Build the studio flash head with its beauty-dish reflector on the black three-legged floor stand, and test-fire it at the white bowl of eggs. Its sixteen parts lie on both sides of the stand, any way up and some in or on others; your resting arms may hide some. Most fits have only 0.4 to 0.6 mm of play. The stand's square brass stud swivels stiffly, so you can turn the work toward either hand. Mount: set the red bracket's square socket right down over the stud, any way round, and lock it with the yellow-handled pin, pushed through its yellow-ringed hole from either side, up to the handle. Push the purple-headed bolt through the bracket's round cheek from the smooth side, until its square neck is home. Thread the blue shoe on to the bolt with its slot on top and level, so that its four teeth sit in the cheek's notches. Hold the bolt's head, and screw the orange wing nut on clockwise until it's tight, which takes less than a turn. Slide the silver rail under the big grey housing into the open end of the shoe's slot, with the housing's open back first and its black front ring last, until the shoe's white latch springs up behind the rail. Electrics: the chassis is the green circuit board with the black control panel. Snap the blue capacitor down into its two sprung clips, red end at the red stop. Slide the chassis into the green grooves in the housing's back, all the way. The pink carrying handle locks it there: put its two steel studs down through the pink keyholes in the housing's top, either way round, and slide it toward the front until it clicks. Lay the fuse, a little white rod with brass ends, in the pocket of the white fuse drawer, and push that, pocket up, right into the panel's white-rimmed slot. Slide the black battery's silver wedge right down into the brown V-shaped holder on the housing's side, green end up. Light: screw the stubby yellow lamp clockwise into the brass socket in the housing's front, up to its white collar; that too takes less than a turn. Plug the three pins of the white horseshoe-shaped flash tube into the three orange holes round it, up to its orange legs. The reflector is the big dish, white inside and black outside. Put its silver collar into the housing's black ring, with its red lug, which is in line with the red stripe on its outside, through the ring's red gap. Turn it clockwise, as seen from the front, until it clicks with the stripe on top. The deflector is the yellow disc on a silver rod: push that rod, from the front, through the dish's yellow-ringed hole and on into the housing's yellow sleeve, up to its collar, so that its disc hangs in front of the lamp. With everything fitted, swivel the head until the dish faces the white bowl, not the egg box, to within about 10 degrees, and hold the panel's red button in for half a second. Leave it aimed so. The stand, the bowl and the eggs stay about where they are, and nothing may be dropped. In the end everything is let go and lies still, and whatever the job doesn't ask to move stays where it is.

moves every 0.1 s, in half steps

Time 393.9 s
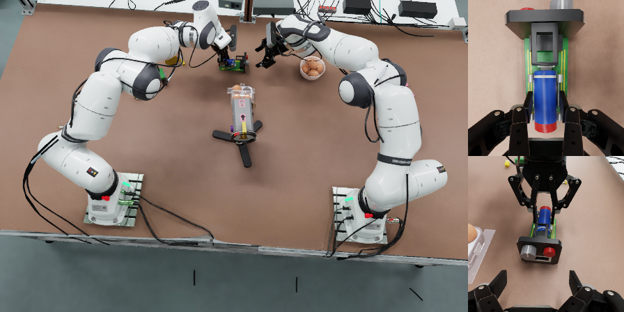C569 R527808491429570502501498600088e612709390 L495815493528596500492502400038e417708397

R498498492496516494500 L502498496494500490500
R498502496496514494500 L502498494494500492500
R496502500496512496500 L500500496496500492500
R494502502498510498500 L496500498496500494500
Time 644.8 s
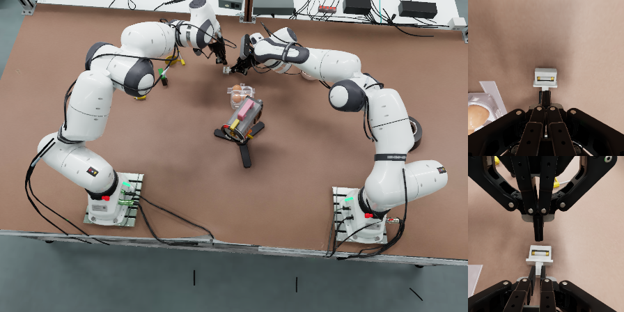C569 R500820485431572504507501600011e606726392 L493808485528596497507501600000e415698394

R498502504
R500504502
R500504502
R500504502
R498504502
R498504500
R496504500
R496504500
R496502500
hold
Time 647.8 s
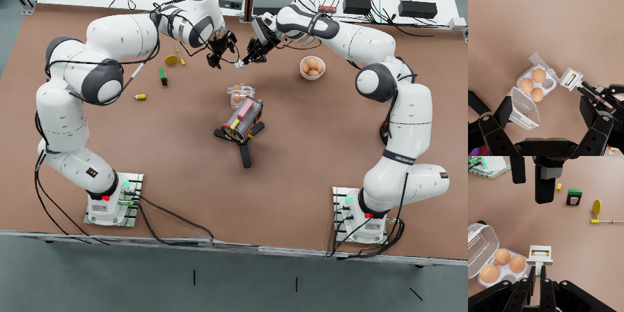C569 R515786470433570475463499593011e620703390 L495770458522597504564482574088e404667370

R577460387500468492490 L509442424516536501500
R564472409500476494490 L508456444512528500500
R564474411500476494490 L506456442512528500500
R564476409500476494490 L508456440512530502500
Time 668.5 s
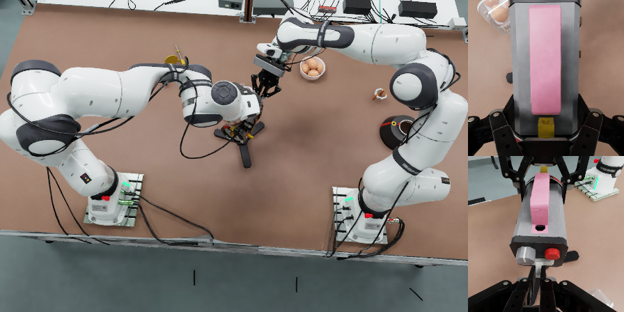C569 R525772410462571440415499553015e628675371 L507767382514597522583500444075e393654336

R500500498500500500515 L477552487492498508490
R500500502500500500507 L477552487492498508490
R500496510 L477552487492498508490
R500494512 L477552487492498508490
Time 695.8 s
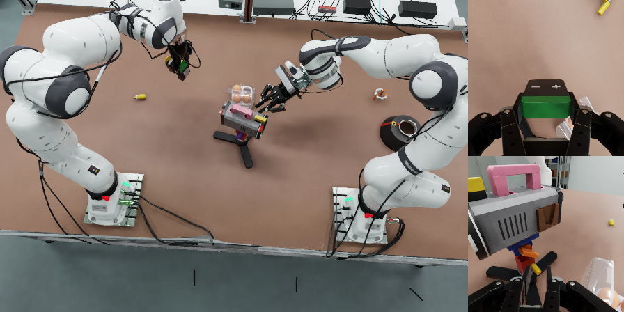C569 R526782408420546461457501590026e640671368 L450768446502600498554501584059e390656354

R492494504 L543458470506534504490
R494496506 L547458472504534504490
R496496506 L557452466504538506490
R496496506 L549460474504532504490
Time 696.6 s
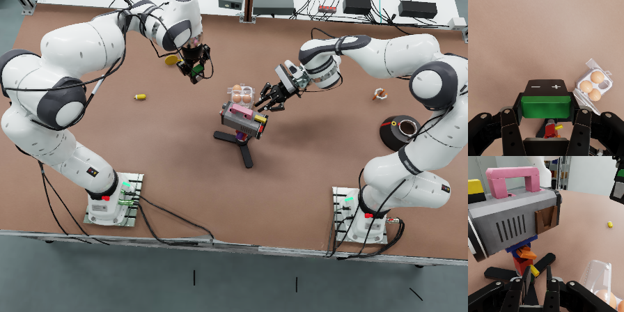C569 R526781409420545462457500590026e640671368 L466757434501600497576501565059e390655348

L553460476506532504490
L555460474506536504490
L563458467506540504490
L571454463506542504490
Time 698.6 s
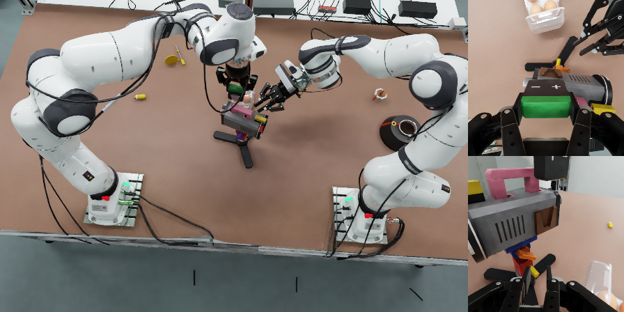C569 R525782409419545461457501590026e640672369 L504743403499600497596500471059e400658348

L527536519506530502490
L527536521506520500490
L527536521506512500490
L525532521506510498490
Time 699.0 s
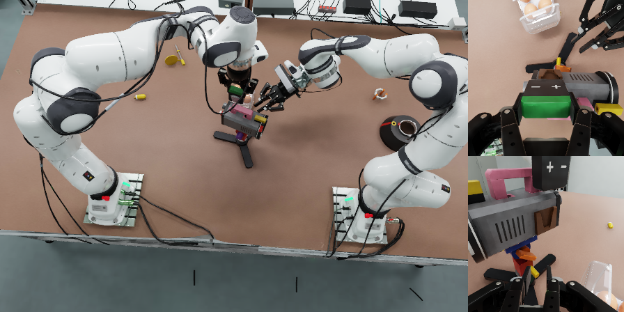C569 R525781408419545461457500590026e640672369 L505746403498600497593500463059e401658349

L523532521508508498490
L521530519508508498490
L519532519508508500490
L517530517508508500490
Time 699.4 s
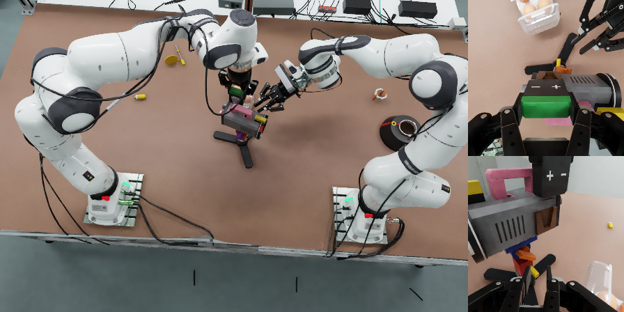C569 R525781408419545461457500590026e640672369 L505748404499600497593500463059e402659350

L519526517508506500490
L521520517506506498490
L519518515506506498490
L519518515506506500490
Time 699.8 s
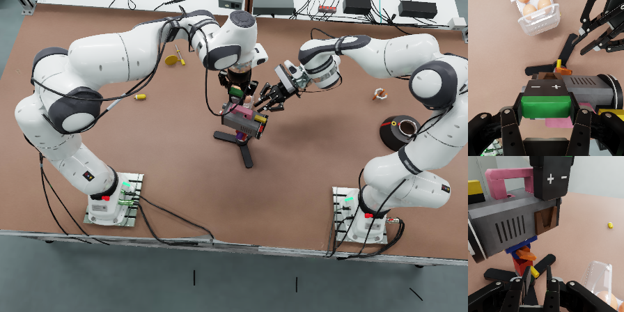C569 R525781408419545461457500590026e640672369 L505749404499600497593500462059e402659350

L519518515506506500490
L517516513506506500490
L514510509
L510502508
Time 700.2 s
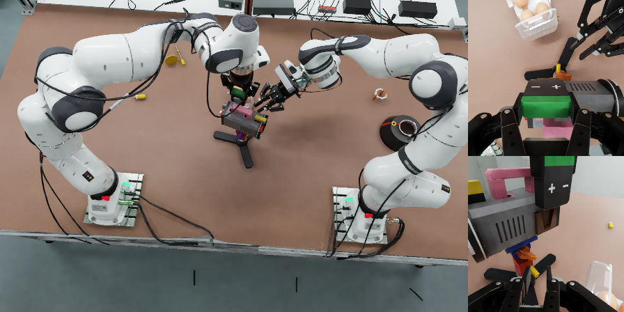C569 R525782408419545461457500590026e640672369 L507752405499600500592501460059e403659351

L504496506
L502492504
L500492504
L498496502
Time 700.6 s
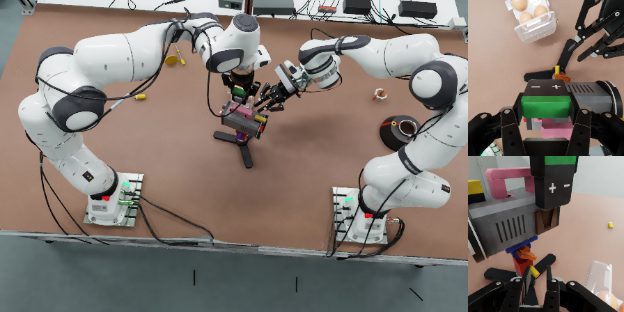C569 R525782408420545461457500590026e640672369 L508751406499600500592501460059e403660351

hold
L496500500
L496500500
L496500500
L496500498
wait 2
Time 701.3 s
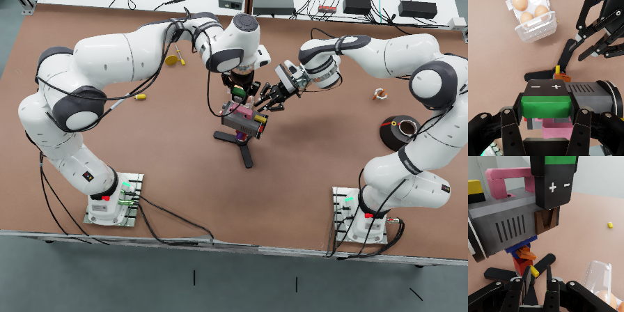C569 R525782409420545461457500590026e640672369 L508751406499600500592501460059e403660351

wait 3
L506502502
L512504506500502500490
L512512508
L510520508
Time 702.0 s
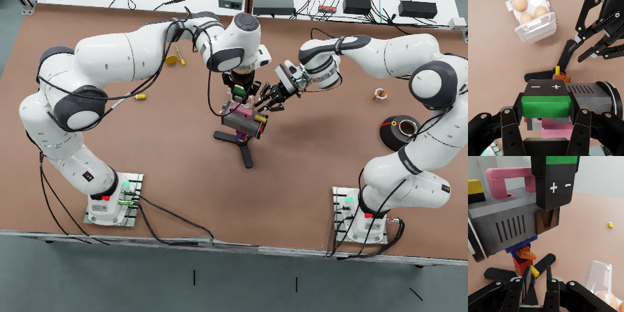C569 R525782409420545461457500590026e640672369 L508752406499600500591501460059e404660352

L508526504
L506528504
L508526502
L508526504
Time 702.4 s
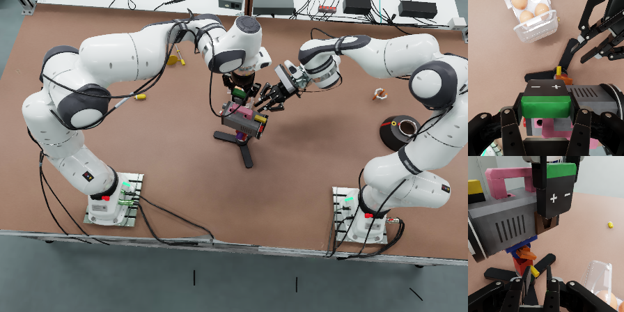C569 R525782409420545461457500590026e640672369 L508755406497600499591502459059e405661353

L508524504
L508524502
L504520498
L502516494
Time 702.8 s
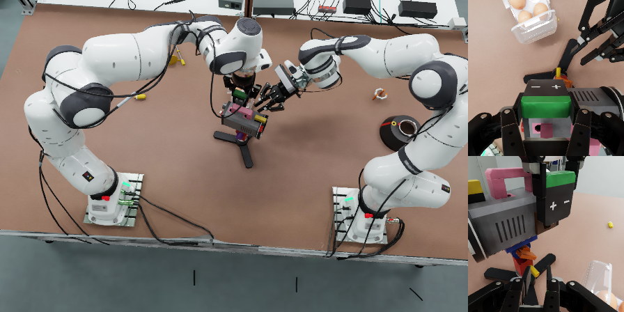C569 R525782409420545461457501590026e640672369 L509758407497600499591502459059e406661354

L498512488
L495510484
L495508484502500496490
L493504486
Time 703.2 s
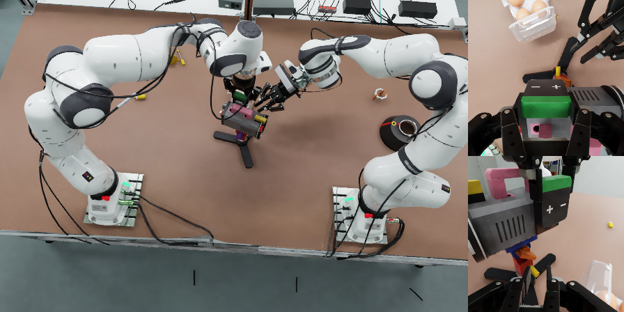C569 R525782409420545461457501590026e640672369 L509759405497600499591502458059e406662354

L494502490
L494500492
L496500492
L496498492
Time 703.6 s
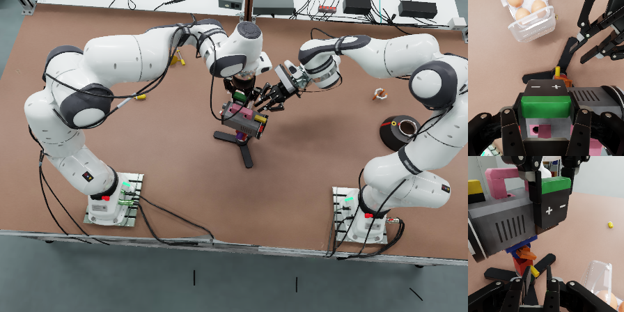C569 R525782409420545461457501590026e640672369 L509759405497600499591502458059e406661354

L494498492
L492496492
L494494492
L496494494
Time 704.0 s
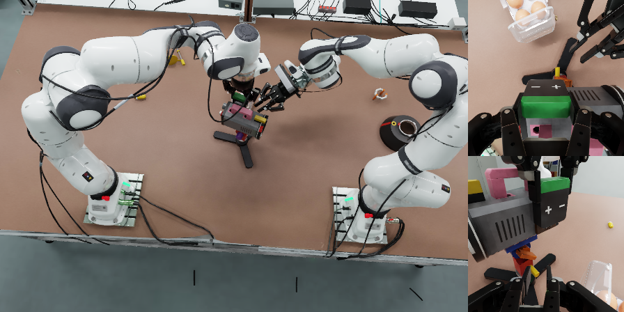C569 R525782409420545461457501590026e640672369 L508759405499600501591501458059e405660353

L496498494
L498500496
L500502496
L500502496
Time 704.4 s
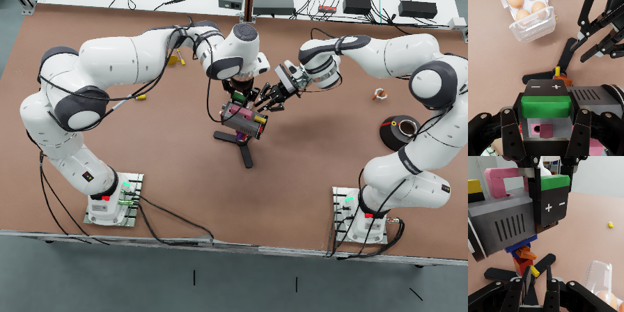C569 R525782409420545461457501590026e640672369 L508759405499600501591501458059e404660352

L500502496
L500502496
L500502496
L500502496
L500502496
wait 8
L500506498494498504490
L498510496492496504490
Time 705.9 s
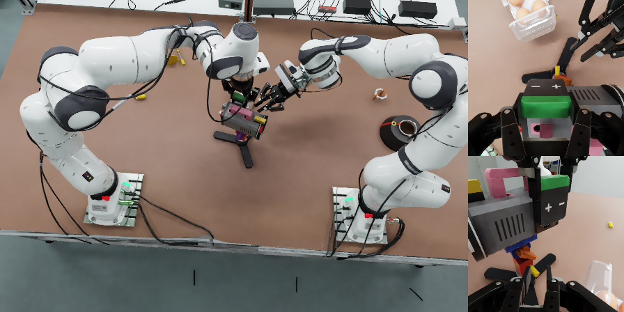C569 R525782409420545461457501590026e640672369 L508759404499600499591501460059e404660352

L498516498492498504490
L502522500494498504490
L504526502
L506530502
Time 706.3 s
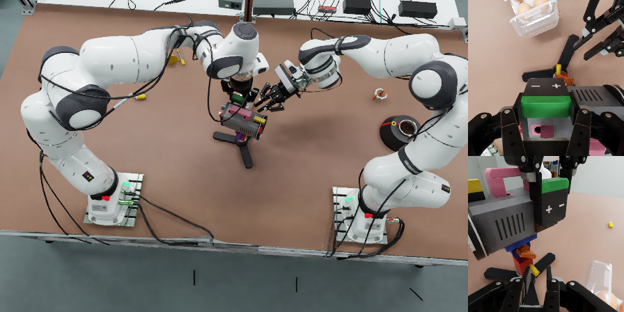C569 R525782408420545461457501590026e640672369 L507760404498600498592501460059e405660353

L506532502
L508532502
L508532502
L510534504
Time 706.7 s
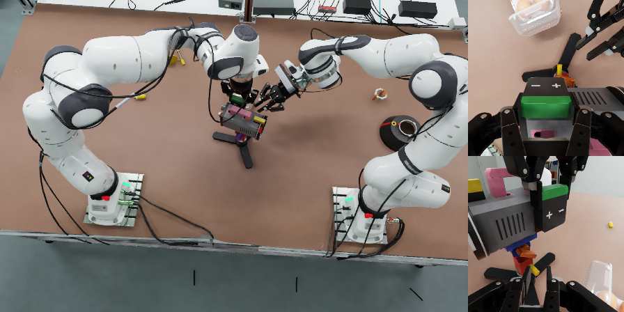C569 R525782408420545461457501590026e640672369 L506763404497600496592502461059e406661354

L508534504
L508536504
L508536502
L506534502
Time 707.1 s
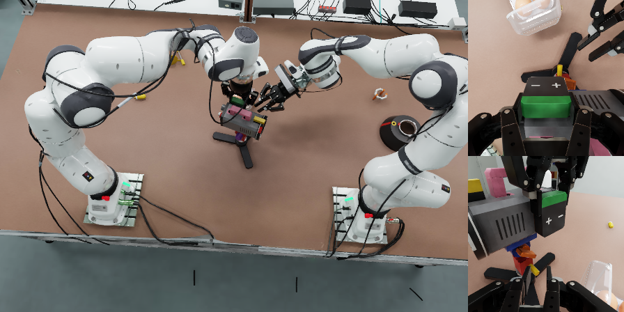C569 R525782408420545461457501590026e640672369 L506765403496600495592502461059e406662355

L506530502
L506526504
L506522504
L504522504
L504522504
L504522504
L504522504
L504522504
L504522504
L504522504
L504510502
L502498502500500500490
L500488502
L498476500
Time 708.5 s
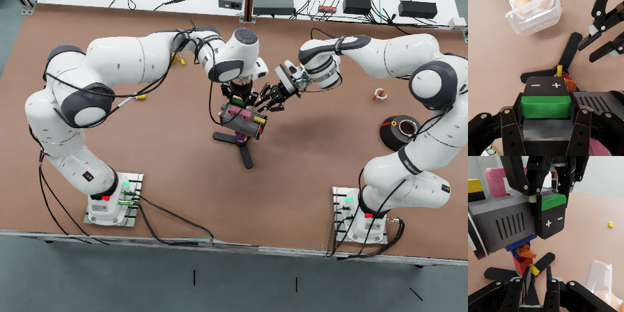C569 R525782408420545461457501590026e640672369 L506766403497600495592501461059e406662355

L498464500
L500454500
L500444502
L500440502
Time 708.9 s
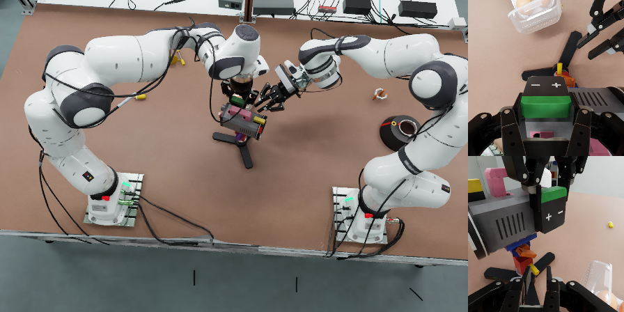C569 R525782408420545461457501590026e640672369 L506762403496600495592502461059e406661354

L500440502
L500442504
L502442504
L502444504
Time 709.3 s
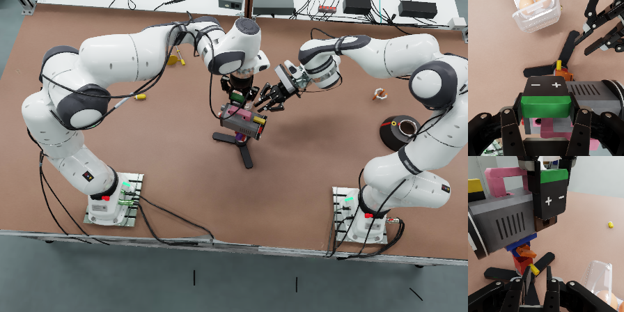C569 R525782408420545461457501590026e640672369 L506756403495600495592502461059e405661353

L502456504
L502468506
L502478506
L502484506
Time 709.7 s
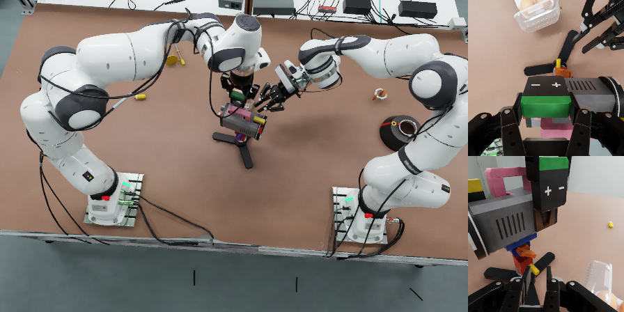C569 R525782408420545461457501590026e640672369 L506753403495600495592502461059e404660352

L502484506
L502484506
L502484506
L500488508
L500494512
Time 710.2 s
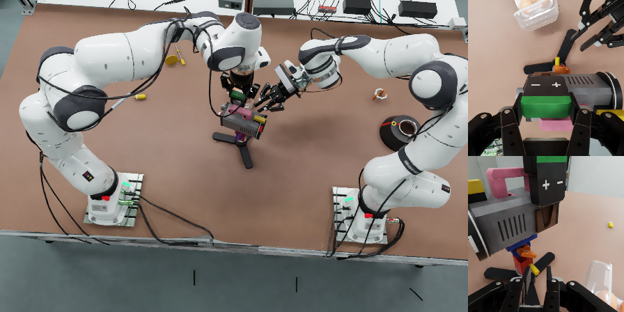C569 R525782408420545461457501590026e640672369 L506751402496600495592502461059e404660352

L501500514
L502504512
L502504508
L504504506
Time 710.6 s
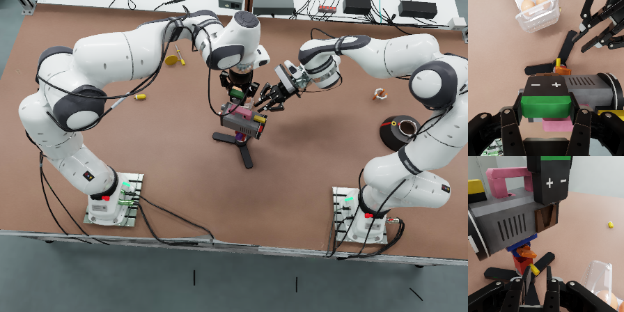C569 R525782408420545461457501590026e640672369 L506751403496600495592501461059e404660352

L506504504
L506504504
L506504504
L504504504
L504506502
L502506502
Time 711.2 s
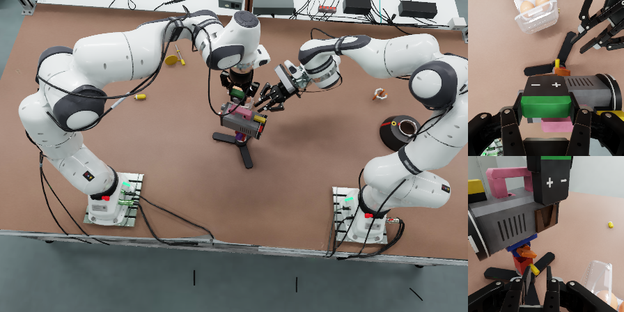C569 R525782408420545461457501590026e640672369 L506751403497600495592501461059e404660352

L502506502
L500506502
L500506502
L500504502
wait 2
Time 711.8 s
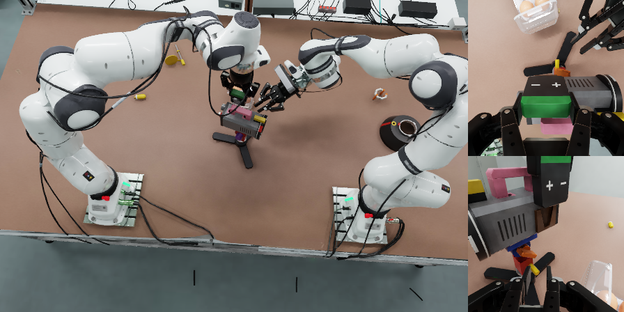C569 R525782408420545461457501590026e640672369 L506751403497600495592501461059e404660352

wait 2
L502500504494500502490
L504502506488500504490
L506502506488500504490
L506500504490498504490
L506496500492498502490
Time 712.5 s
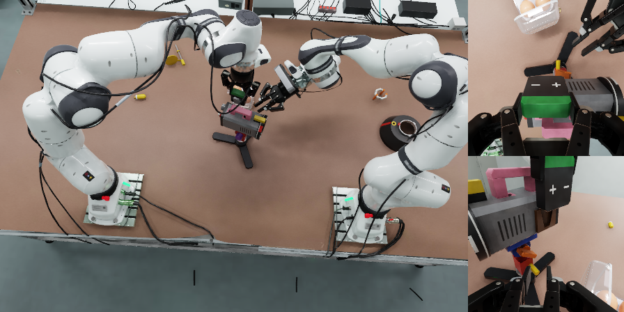C569 R525782408420545461457501590026e640672369 L507753405496600493592501461059e405661354

L504494496492500502490
L502490494494500502490
L500490494494500502490
L502492494
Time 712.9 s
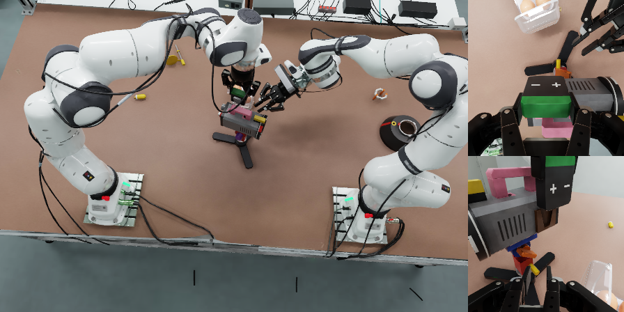C569 R525782408420545461457501590026e640672369 L507752405495600492592502461059e406662355

L504496494
L504500494
L504502496
L502502496
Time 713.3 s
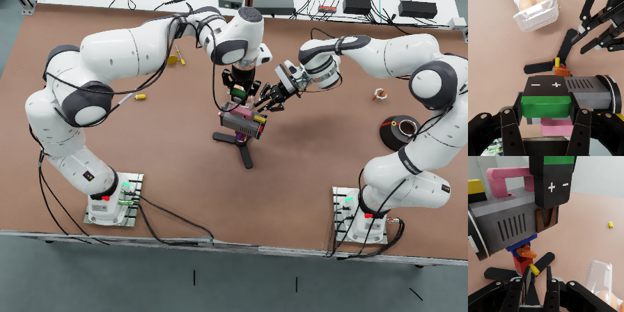C569 R525782408420545461457501590026e640672369 L507752404494599490592501461059e406662355

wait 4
L500502504
L502504510
L502508512
L505514514
L503520514
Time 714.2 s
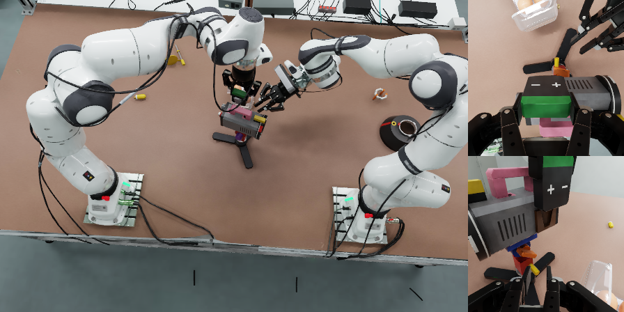C569 R525782408420545461457501590026e640672369 L507753404494599489592501461059e407662356

L503526514
L503528514
L503528514
L503526514
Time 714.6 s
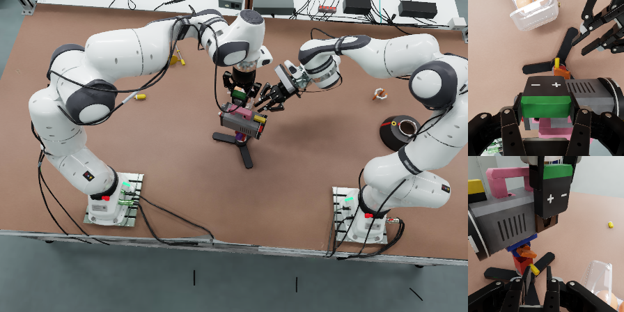C569 R525782408420545461457501590026e640672369 L508756404494599488592501461059e408663357

L500526512
L498520506
L494516500
L492512500
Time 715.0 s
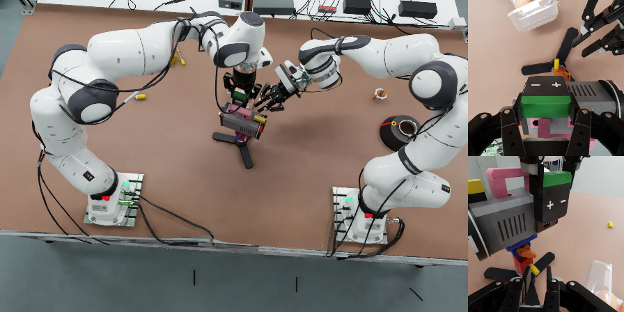C569 R525782408420545461457501590026e640672369 L508758404494599488592501461059e408664358

L492510494
L490508490504500500490
L490506490
L492504490
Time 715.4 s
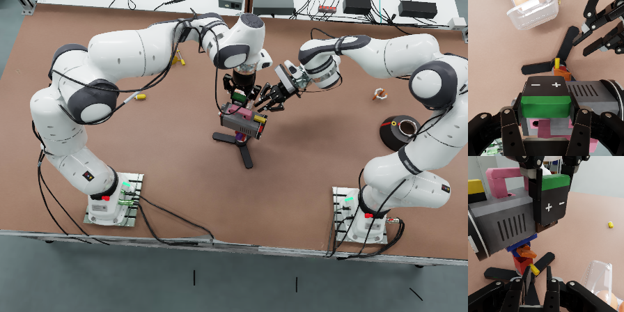C569 R525782408420545461457501590026e640672369 L508759404493599487592501461059e409664358

L492502492
L492502494
L490502494
L490502494
L490500494
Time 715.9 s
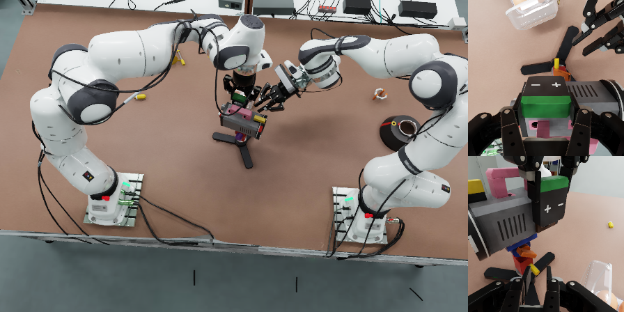C569 R525782408420545461457501590026e640672369 L508759403494599488592501460059e408663357

L490498496
L492496496
L492496498
L494498498
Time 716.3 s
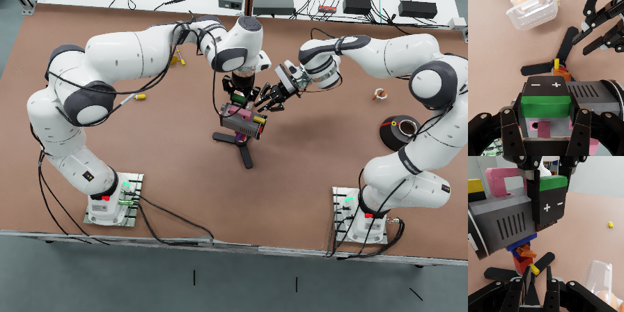C569 R526782408420545461457501590026e640672369 L507759403495599490592501461059e407662356

L494498500
L494504500496498504490
L492508498492496504490
L492514498492496504490
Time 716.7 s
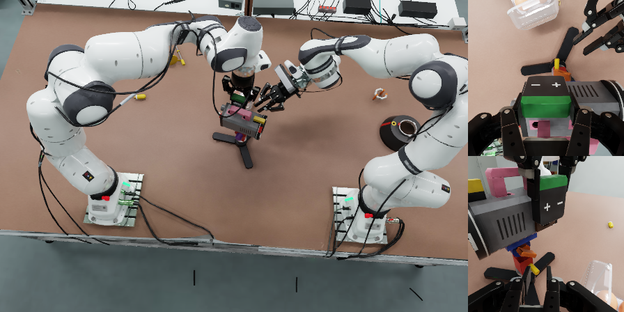C569 R526782408420545461457501590026e640672369 L507759403495599490592501462059e407662356

L492520498492498504490
L494526498492498504490
L498530496492498504490
L500534496494500502490
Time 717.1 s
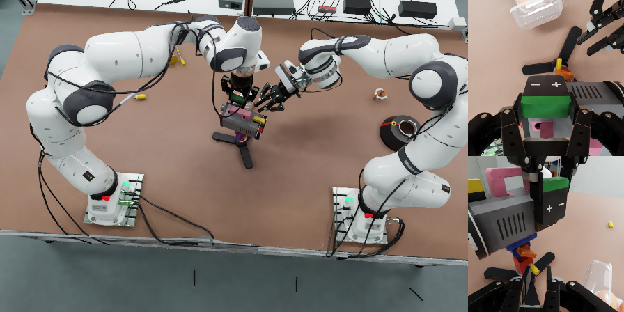C569 R526782408420545461457501590026e640672369 L506760403494599489593502462059e407662356

L502536496494500502490
L504540496494500502490
L504542496494500502490
L506544496494500502490
